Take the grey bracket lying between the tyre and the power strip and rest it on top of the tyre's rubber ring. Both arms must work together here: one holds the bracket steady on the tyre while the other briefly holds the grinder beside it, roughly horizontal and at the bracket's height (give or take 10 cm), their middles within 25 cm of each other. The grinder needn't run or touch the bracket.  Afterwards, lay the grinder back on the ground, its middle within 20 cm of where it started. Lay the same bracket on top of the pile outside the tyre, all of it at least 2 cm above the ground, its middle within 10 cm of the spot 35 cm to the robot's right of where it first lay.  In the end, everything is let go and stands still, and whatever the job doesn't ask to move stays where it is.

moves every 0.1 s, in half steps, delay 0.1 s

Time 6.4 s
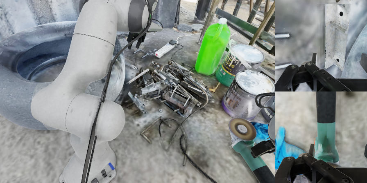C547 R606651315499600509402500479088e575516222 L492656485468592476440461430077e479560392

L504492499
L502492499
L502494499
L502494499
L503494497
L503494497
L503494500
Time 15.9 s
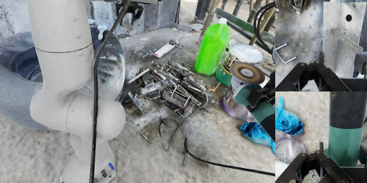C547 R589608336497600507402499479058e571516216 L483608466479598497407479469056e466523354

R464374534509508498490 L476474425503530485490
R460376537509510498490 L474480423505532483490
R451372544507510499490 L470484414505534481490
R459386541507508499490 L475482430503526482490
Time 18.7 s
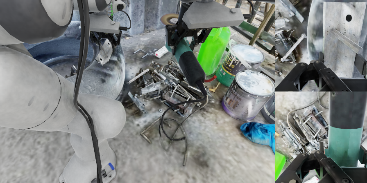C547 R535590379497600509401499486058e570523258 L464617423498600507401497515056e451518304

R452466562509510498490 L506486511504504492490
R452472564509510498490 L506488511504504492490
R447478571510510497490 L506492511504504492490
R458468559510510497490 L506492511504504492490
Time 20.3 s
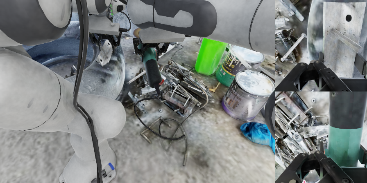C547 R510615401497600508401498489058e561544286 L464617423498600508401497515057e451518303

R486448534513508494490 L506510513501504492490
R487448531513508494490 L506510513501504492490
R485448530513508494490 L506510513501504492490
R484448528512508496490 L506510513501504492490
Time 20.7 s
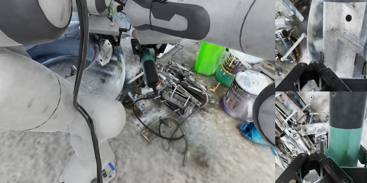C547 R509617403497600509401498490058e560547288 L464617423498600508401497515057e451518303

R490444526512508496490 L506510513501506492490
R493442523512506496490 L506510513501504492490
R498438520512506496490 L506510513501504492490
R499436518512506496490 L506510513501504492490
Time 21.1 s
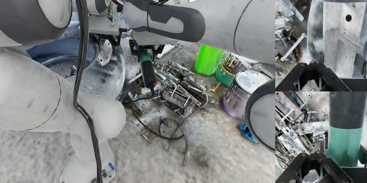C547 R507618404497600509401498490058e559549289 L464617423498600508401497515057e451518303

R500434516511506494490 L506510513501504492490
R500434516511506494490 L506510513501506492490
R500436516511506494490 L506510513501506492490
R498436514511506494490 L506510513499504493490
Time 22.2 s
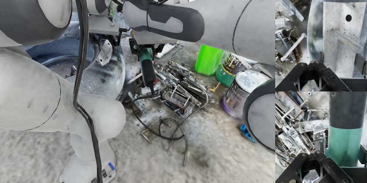C547 R507616405497599511400498491058e559549289 L464617423498600508401497515056e451518303

R500456503505504496490 L506510513499504493490
R503476497 L506510513499504493490
R506492495 L506510513499504493490
R509498495 L506510513499504493490
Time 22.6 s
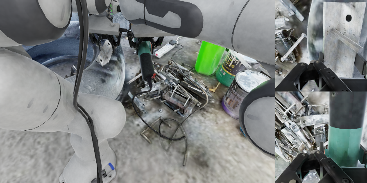C547 R506610407498599513400499492058e557549289 L464617423498600508401497515056e451518303

R509500498 L506510513499504493490
R507500497 L506510513499504493490
R506500498 L506510513499504493490
R505500496 L506510513499504493490
R505500496 L506510513499504493490
R505500496 L506510513499504493490
R505500496 L506510513499504493490
R505500496 L506510513499504493490
R505500496 L506510513499504493490
R505500496 L506510513499504493490
R503500497 L506510513499504493490
R502500496 L506510513499504493490
R502498496 L506510513499504493490
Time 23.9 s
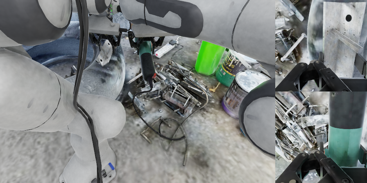C547 R507610407499599513400500493058e557549288 L464617423498600508401497515056e451518303

R502498496 L506510513499504493490
R502498496 L506510513499504493490
R502500496 L506510513499504493490
R502498496 L506510513499504493490
R502498496 L506510513499504493490
R502498496 L506510513499504493490
R502498496 L506510513499504493490
R502500496 L506510513499504493490
R516480482 L506510513499504493490
R533462468 L506510513499504493490
R548444454 L506510513499504493490
R560430444500498500490 L506510513499504493490
R562426437 L506510513499504493490
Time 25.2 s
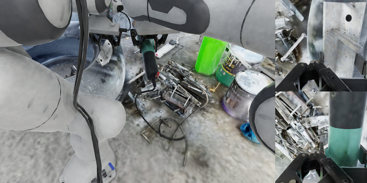C547 R511605404501599514400502494058e559545285 L464617423498600508401497515056e451518303

R543448445498494504490 L506510513499504493490
R539454443497492505490 L506510513499504493490
R536458440497490505490 L506510513499504493490
R542454438495490507490 L506510513499504493490
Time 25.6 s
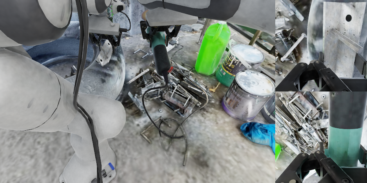C547 R519595398502599515400503495058e563536277 L464617423498600508401497515056e451518303

R531462449497492505490 L506510513499504493490
R537458447497492505490 L506510513499504493490
R542458443497490505490 L506510513499504493490
R548456438498490507490 L506510513499504493490
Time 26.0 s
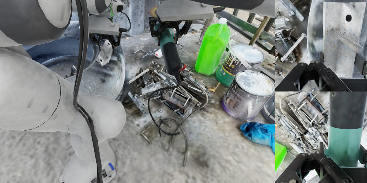C547 R526589392502599514400503494058e566530270 L464617423498600508401497515056e451518303

R537466450498490507490 L506510513499504493490
R541466446499492506490 L506510513499504493490
R546468442499492506490 L506510513499504493490
R551468436499490506490 L506510513499504493490
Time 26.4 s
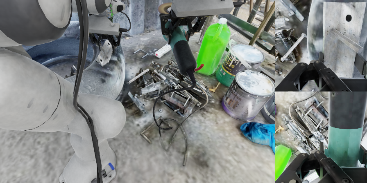C547 R533584384502599513400503492058e569525262 L464617423498600508401497515056e451518303

R540476450499492506490 L506510513499504493490
R546478448499492506490 L506510513499504493490
R550480444499492506490 L506510513499504493490
R558482438501490507490 L506510513499504493490
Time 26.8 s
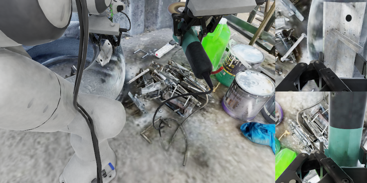C547 R542580375502599511400503491058e570520251 L464617423498600508401497515056e451518303

R545484454502492506490 L506510513499504493490
R550486450502492506490 L506490513501502494490
R550488450502492506490 L506472513501498494490
R555492443503490507490 L506454513502494496490
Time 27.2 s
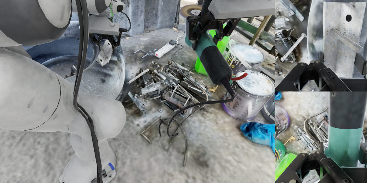C547 R550579368502599510401503490058e571518243 L464617423498600508401497515056e451518303

R541492459505492506490 L506452513502494496490
R546494458505492506490 L527438512503490497490
R549496458507492505490 L546428506503484500490
R555498453508490507490 L564420503501480502490
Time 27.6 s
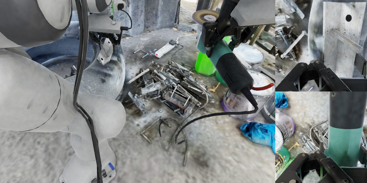C547 R558579359502600508401503489058e571516234 L466615424498599510401497512056e451518303

R542496469508492507490 L554430500500484500490
R545502469508492507490 L565446501500484500490
R546508468508492507490 L577464500500484497490
R551514464508490507490 L593476497499482498490
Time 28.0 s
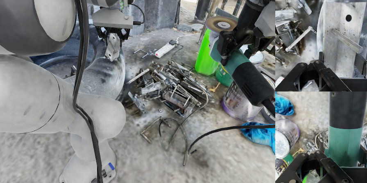C547 R567581351502600507401502488058e571516226 L474610424494599512400493504056e453518301

R540510476509492505490 L580478500497486497490
R541516475509492505490 L587482502497486497490
R541522475509492505490 L593484507497484497490
R546532471509490505490 L607484509499482496490
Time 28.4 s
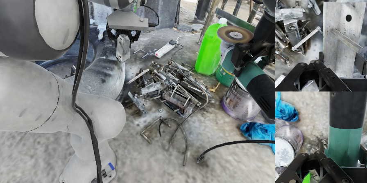C547 R576586343501600507401502487058e570516219 L485611421490599513401490495056e455518302

R535522482509492505490 L591482511499486496490
R535530482509492505490 L597484512499486496490
R532536485509492505490 L600484512499484496490
R536546484511492504490 L611486514499482496490
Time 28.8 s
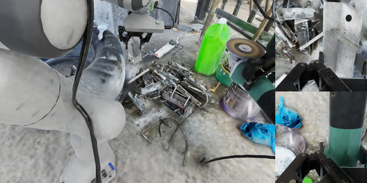C547 R582592337500600506401501486058e570516214 L495612420487598513401489489056e457517305

R529534492510492502490 L594484515499486496490
R528540493510492502490 L598484514497486497490
R526544494510492502490 L599486515497486497490
R529554495510492502490 L608486513499484498490
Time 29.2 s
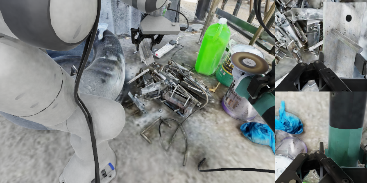C547 R587601332500600506401501484058e570517211 L507614420486598513402489481056e460517310

R526540500510494502490 L590484513499488498490
R526544500510494502490 L592486513498486501490
R527546502508494501490 L592486513498484501490
R530554499508494501490 L602488513497482503490
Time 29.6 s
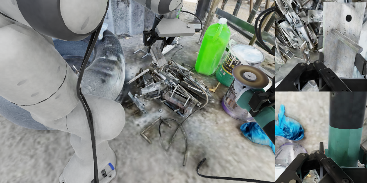C547 R591612329499600506401500483058e570517210 L519615419485598514404489475056e464516315

R524540504508494501490 L586486511497486503490
R527546504508494501490 L586498511497484503490
R529552505508492501490 L584510512497482503490
R534562504508492501490 L591520511497480505490
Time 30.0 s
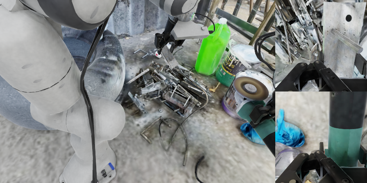C547 R594622325499600507402500482058e570517211 L531618419482597514406488467056e468516324

R529546507507494499490 L576514511495484504490
R531552506506494501490 L571526512495484504490
R533554507506494501490 L564538513497482503490
R538562506507494499490 L562550514498478504490
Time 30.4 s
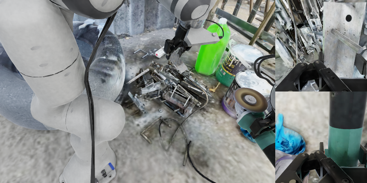C547 R597631322498600506402499481058e571516213 L539624418480597513409486461056e471517332

R533548509506494498490 L552538514497484503490
R533554507504494499490 L554544516497484503490
R535558505504494499490 L553548519500484503490
R539568504506492498490 L555558520500482503490
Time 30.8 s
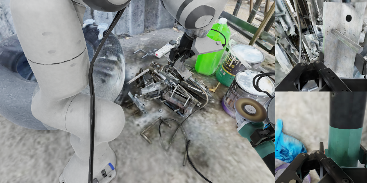C547 R601642319498600506402499480058e574516219 L545634417476596511413484453056e476520342

R538578503506494498490 L553560519501484502490
R535584502504494499490 L549558520500486500490
R528586509504494499490 L539548523500490500490
R520582515504496499490 L530534525500492500490
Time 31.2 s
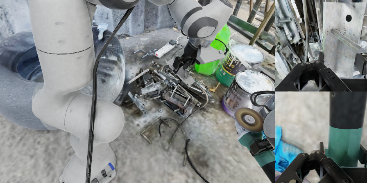C547 R605655316498600506402500479058e577516228 L550645416473596510417482448056e480524350

R513558520504496499490 L521516527502494499490
R510550522504496499490 L518510526
R508540522506496501490 L516508526
R507532525507496499490 L514508524
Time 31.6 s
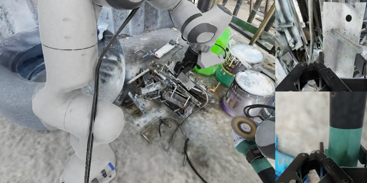C547 R606664316498600506402500479058e580517237 L550649417473596509417482447056e481526354

R506526523507496499490 L515512522
R504520525506498501490 L515514522
R503516523506498501490 L513516520
R503508523506496501490 L512508521
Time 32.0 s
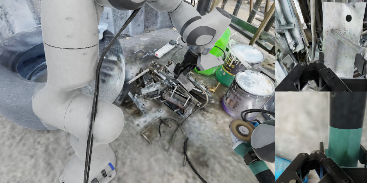C547 R607669316498600506402500479058e581518242 L551652417473596509417482447056e482527355

R503506523504496499490 L512508521
R503506523504496499490 L510506522
R502508524506496498490 L510508522
R503510523507496499490 L509510521
